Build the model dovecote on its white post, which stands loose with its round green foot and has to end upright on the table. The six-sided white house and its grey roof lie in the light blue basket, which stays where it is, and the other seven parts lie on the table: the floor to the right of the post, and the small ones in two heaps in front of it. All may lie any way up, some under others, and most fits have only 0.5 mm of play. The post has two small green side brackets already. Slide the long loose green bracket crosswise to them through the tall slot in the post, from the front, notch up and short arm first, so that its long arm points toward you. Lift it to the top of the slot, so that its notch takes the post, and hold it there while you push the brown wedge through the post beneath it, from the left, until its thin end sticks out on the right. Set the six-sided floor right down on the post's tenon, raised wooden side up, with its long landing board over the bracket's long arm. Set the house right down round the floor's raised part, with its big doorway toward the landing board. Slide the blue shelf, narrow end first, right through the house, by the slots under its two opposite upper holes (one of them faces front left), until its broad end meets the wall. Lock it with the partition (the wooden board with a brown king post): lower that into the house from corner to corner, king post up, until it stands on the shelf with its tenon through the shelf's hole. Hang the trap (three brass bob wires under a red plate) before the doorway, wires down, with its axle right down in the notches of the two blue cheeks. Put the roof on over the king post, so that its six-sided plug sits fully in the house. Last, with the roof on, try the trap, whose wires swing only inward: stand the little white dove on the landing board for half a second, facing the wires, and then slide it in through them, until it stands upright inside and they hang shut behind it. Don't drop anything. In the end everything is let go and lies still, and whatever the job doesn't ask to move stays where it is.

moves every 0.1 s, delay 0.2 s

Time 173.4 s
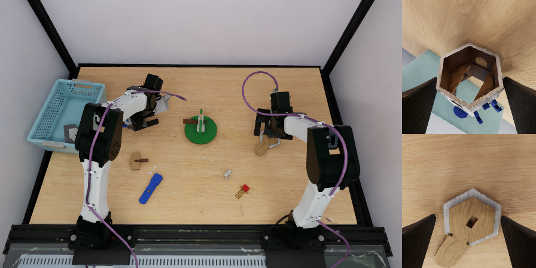C560 R568738384505586551599502487089 L430734404462585537534550420089

R503507495
R503507495498500499460 L500500500500500500460
R503507495498500500460 L501500500500500500460
R501507496498500501460 L500500500500500500460
R499507494497500501460 L500500499499500500460
R499508494497500502460 L500500499499499500460
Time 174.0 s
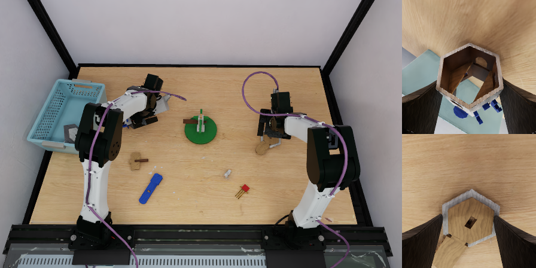C560 R570738384507585552599500487069 L430734405462585537534550420071

R499508494497500502460 L501500499499500500460
R497496492497499502490 L505491494
R496485491497499502490 L508481490
R496474489497499502490 L510471485
R496464488497499502490 L513462481
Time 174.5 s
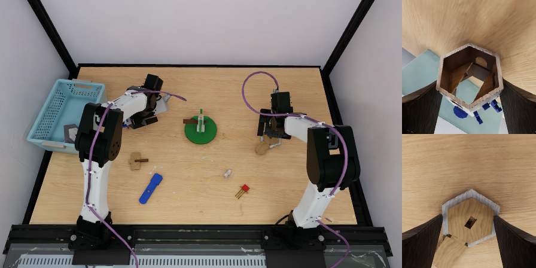C560 R570738384507585552599500487069 L429734404462585537534550420071

R496464491 L512463486
R495466499 L508467494504499498490
R495471505503500502490 L504476499505499498490
R495476505503500502490 L502482500504499499490
R495477507503500502490 L502483501504499499490
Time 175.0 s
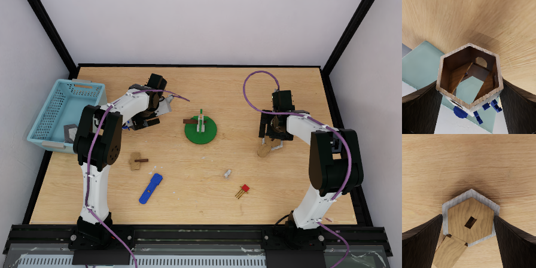C560 R570735380507588547599499487069 L432729399461586534533547418071

R495477508504500502490 L502483502504499499490
R495478509505499502490 L502484502504499499490
R496484505504500502490 L502486503504500499490
R497492502 L502491503503500499490
R498500499 L502496503
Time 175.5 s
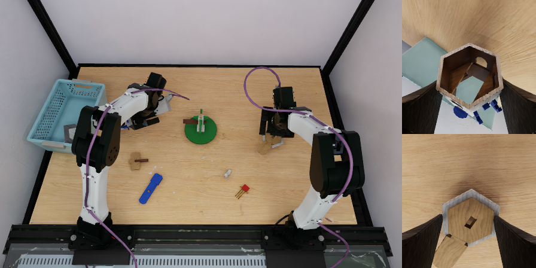C560 R569730381506587548599500487069 L432726399462586535534548419071

R498504499 L501500502
R499504499 L501501502
R500504500 L501501502
R500504500 L501501502
R500503500 L500502501
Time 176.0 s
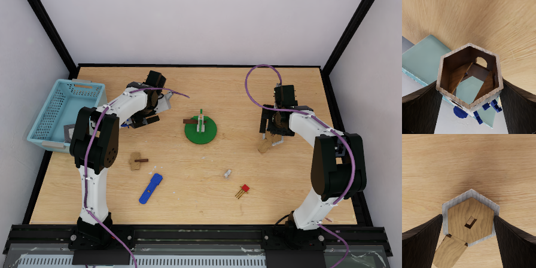C560 R569728381505587549599501487069 L433724399462585536535549420071

R500503500 L500503500
R500503500 L500503500
R500503500 L500503500
R500503500 L499503500
R501503500 L499503500
R501503500 L500503500
L500503500
L500503500
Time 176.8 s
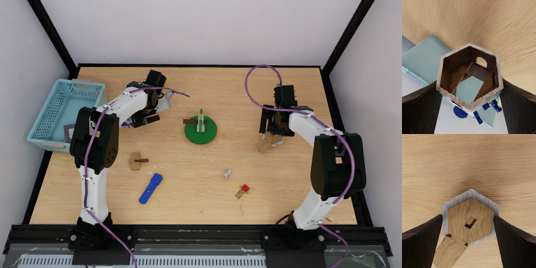C560 R569729381505587549599501487069 L433723399463585537535550420071

L500503500
L500503500
R500508501501499499490 L500503500
R500516500 L500503500
R500522500501500498490 L500502500
R501525497
R501521498
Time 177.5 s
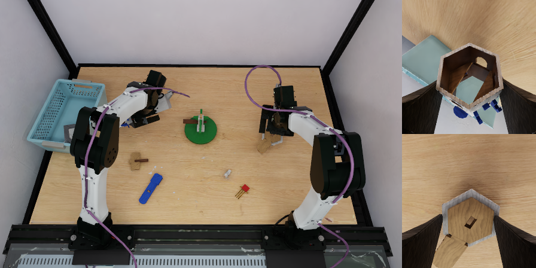C560 R569730382505587550599502487069 L433724399462585537535549420071

R501512500502500497490
R501507501502500497490
R501506500
R502508499
R503510497
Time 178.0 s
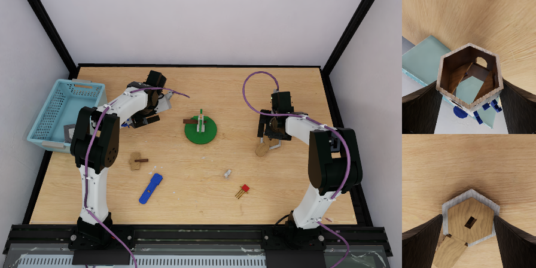C560 R568736382505587550599501487069 L433724399462585536534549420071

R503510495499500498521
R503507495499500498521
R503505496500500498520
R503504496
R503504495
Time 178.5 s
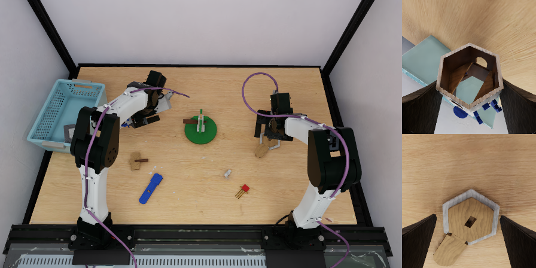C560 R568738382505586551599501487088 L433724399462585536534549420071

R503504495
R503503496
R504501496499501499500
R505499496
R504498495498501501500
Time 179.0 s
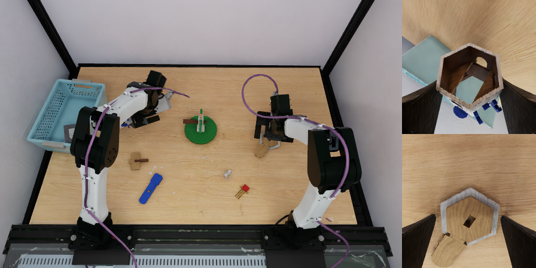C560 R569739381506586550599501487089 L433724399462585536534549420071

R504497494
R503496496
R503496496
R502496496
R502496496
R503496496
R502496496
R502496497
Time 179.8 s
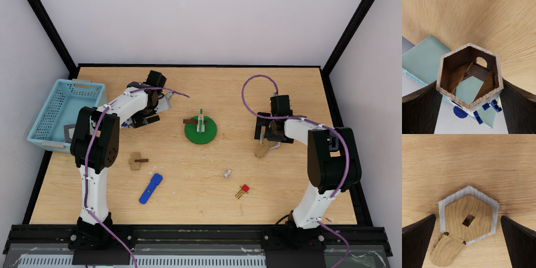C560 R569739380506587549599500487089 L433724399462585536534549420071

R500496499
R499497500
R499498501
hold
hold
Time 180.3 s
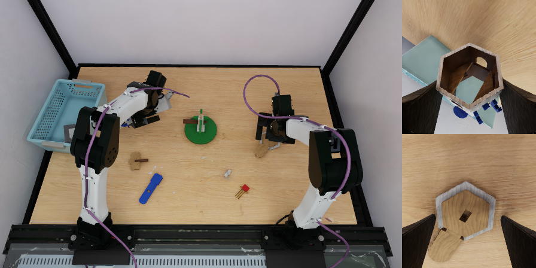C560 R570739379506587548599501486089 L433724399462585536534549420071

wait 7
R498500503
R496501504
R496502504
R496504504
R497506505
R496507505
R496507505
R496507504
R497507504
R497508503
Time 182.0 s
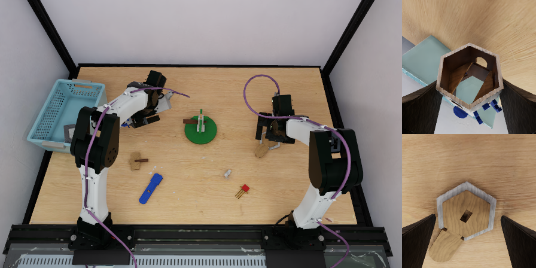C560 R570738380506587548599501486089 L433724399462585536534549420071

R497507503
R498506502
R499503501
R499503500
R499503500
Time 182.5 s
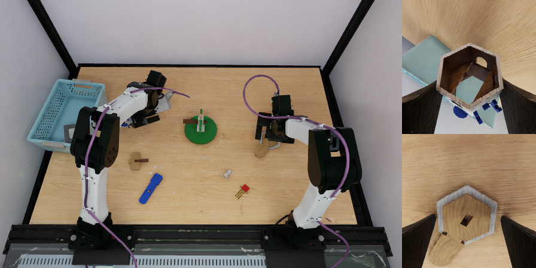C560 R569740380506587549599501486089 L433724399462585536534549420071

R499503499
R499503499
R499503498
R499503497
R499503498
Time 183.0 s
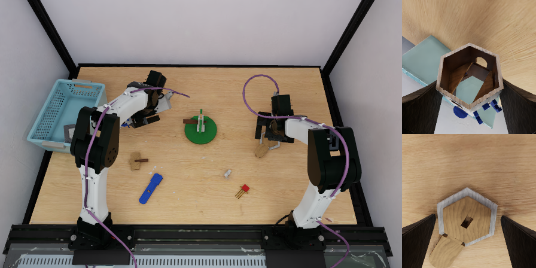C560 R569740381506587549599501486089 L433724399462585536534549420071

R499503498
R499503497
R499503497499500501460
R499503497499500501460
R499503497498500501460
R499503496498500501460
R499503496498500501460
R499503496498500501460
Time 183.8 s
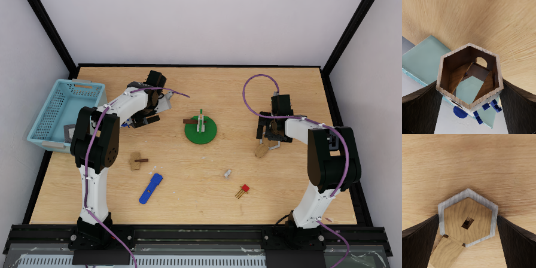C560 R569740381506586550599501486078 L433724399462585536534549420071

R497493496
R495483496
R493473496
R492464497
R494466499
R498471499
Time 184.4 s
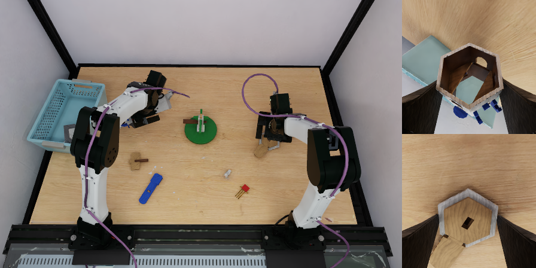C560 R568738381506588547599501486078 L433724399462585536534549420071

R500476498
R501479498
R501478500504500500490
R500478501504500500490
R500479502504500500490
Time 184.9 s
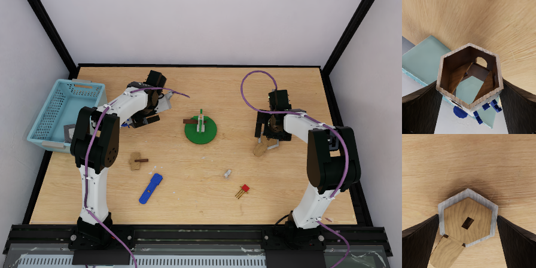C560 R567736380506589545599501486078 L433724399462585536534549420071

R500485502503500500490
R500493502
hold
R501503499
R500503500
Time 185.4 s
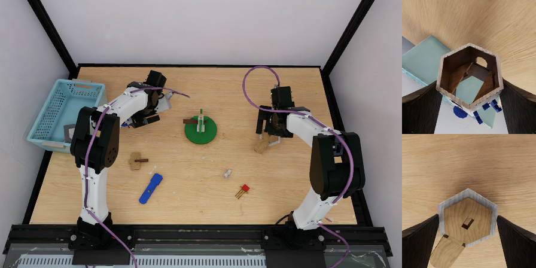C560 R567730381505587549599502486078 L433724399462585536534549420071

R500503500
R500502501
R500502501
R501502501
R501502501
R501502501
R500502501
R487496503500495501490 L507499497502499496490
R473490506500490503490 L514497494504498491490
R461484509499486504490 L521495491505497487490
R465487506498487504490 L520495489505497487490
R466487502496486505490 L521494487505497484490
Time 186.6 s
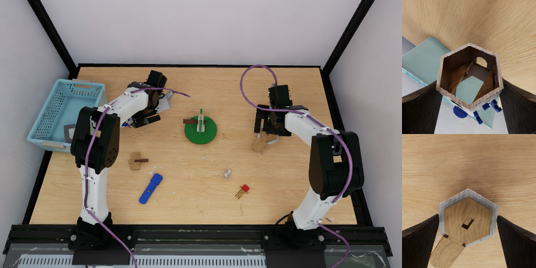C560 R563728382503587550599503489078 L434724399463585538536550421071

R467488497495485505490 L520495487505496483490
R462485497494482505490 L521496486505496481490
R467488497495484504490 L519497488504496484490
R465487497495484504490 L520497489504497483490
R466488495495484504490 L520497489505497482490
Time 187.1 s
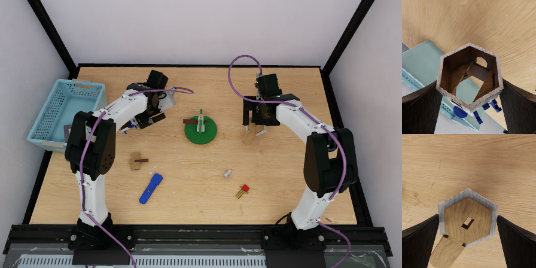C560 R550720387491586550600508505078 L440721397474587543545550426071

R461485497494483504490 L521498487505497480490
R467487496495485504490 L518498489504497483490
R466487496495484504490 L519496491505497482490
R466488494495484504490 L520496492505497482490
R461486496495483504490 L521498489505497480490
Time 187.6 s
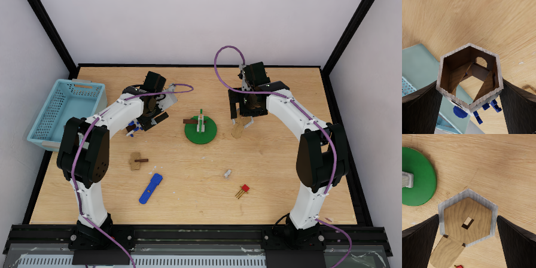C560 R537712390479586548597512520078 L445719394486587547555546431071

R466489495495485504490 L518497491504498483490
R464491494495485504490 L519496493506497482490
R464493493494485504490 L519496494506497481490
R458492495495484504490 L519497492506497480490
R465495494495486503490 L517497493505498482490
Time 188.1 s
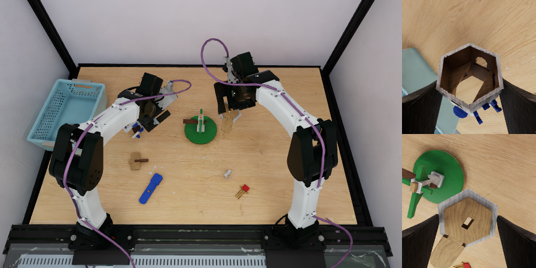C560 R525706392470585543593516534078 L449717392497585552564541436071

R465505492495487503490 L519495494507497479490
R467515492495489503490 L522494494509496475490
R476516494495491502490 L518496494507497479490
R484513494496493502490 L520494495508497477490
R492505495498495502490 L522492497510497474490
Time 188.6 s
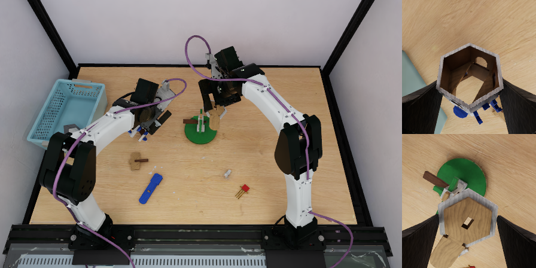C560 R512705393462585537587520544078 L452716389508581558574534442070

R497498497499496502490 L522495494511496471490
R498497497500497502490 L523494493511496469490
R498497498500497502490 L525491497513496468490
R498497497500497502490 L526489500514496467490
R499498498 L524490500514496466490
